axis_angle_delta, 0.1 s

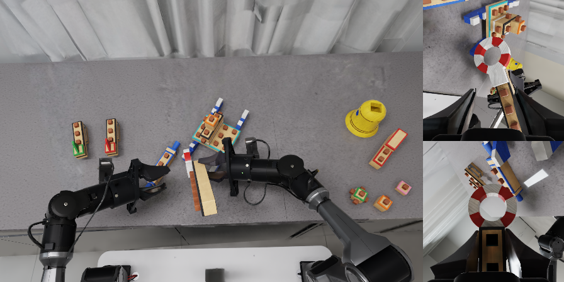R 262 22 155, 18 91 -37, -71 -13 -69, 31. L 223 121 183, 42 -77 -48, 50 -24 83, 49. Camera -6 -8 888, 42 1 -91, -2 -100 -2

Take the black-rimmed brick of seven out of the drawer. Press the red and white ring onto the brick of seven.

right position: 0.2 -0.2 0.1; rotation: -0.04 -0.21 -0.98 0.3; gripper: 0.0
left position: 1.1 1.2 -0.6; rotation: 0.74 -0.57 -0.36 11.4; gripper: 5.0
